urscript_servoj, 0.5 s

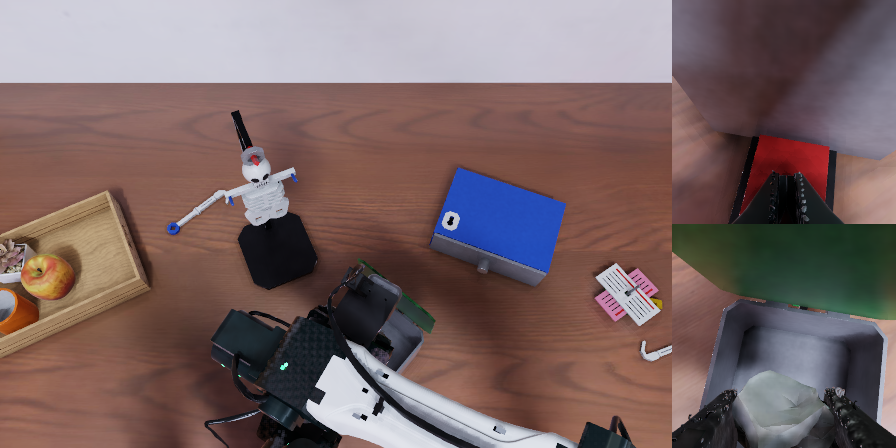R joints 60 103 79 -68 38 91, 251 -28 140, 52 -33 -79, -52 -85 1, 41. L joints -68 87 9 38 -27 -22, 185 21 26, 69 -43 -58, -53 -85 0, 0. Camera 74 -4 803, 44 1 -90, 0 -100 -1
servoj([1.0494, 1.8018, 1.3870, -1.1945, 0.6585, 1.5960]) # right
rq_move(145) # right
servoj([-1.1808, 1.5234, 0.1550, 0.6688, -0.4655, -0.3899]) # left
rq_move(255) # left

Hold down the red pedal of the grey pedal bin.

servoj([1.0365, 1.7584, 1.3476, -1.1803, 0.6895, 1.5860]) # right
rq_move(216) # right
